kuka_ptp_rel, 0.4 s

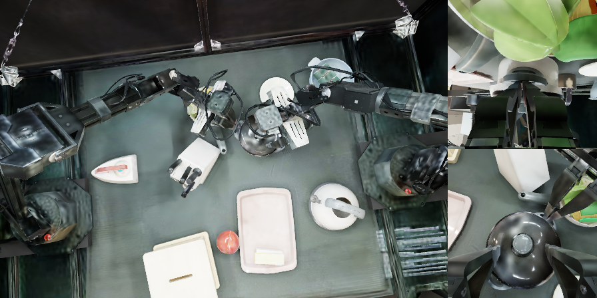R joints -38 1 39 48 38 -87, 145 -119 85, -15 54 -83, 97 25 -1, 61. L joints 37 36 1 -68 56 112, 176 -50 58, -48 -67 -56, 83 -56 -4, 0. Camera 12 0 820, 14 -1 -99, -13 -99 -1

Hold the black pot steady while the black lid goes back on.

R: PTP_REL {A1 0.45, A2 -6.64, A3 -2.34, A4 -4.20, A5 3.28, A6 5.97}
R: GRIP(62.3)
L: PTP_REL {A1 4.51, A2 -5.83, A3 2.48, A4 3.56, A5 4.86, A6 -1.80}
